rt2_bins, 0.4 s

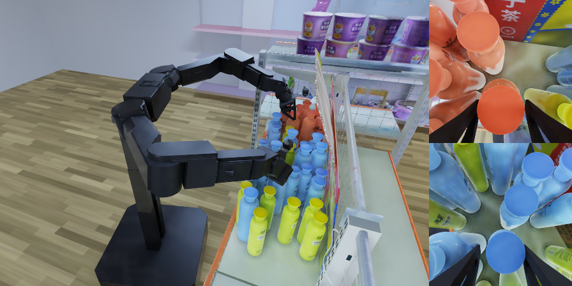R 646 -266 171, 37 48 -79, 79 -62 -1, 51. L 745 157 195, 51 -5 -86, -10 -100 0, 54. Base. Camera 502 -959 770, -10 82 -56, 99 12 0

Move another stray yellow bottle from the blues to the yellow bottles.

0 127 127 147 125 132 127 124 126 128 152 129 128 127 112 128 128 128
